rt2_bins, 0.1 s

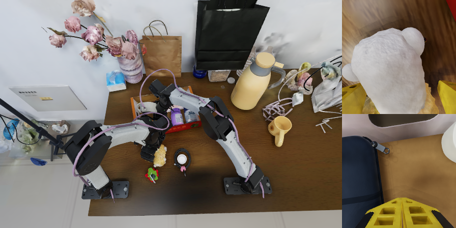R 351 98 29, -4 43 -90, 100 8 -1, 0. L 176 99 26, -1 1 -100, 91 -41 -1, 79. Camera -133 6 919, 49 1 -87, -3 -100 -2

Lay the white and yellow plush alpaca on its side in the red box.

0 126 128 128 127 129 129 255 128 128 128 128 128 128 53
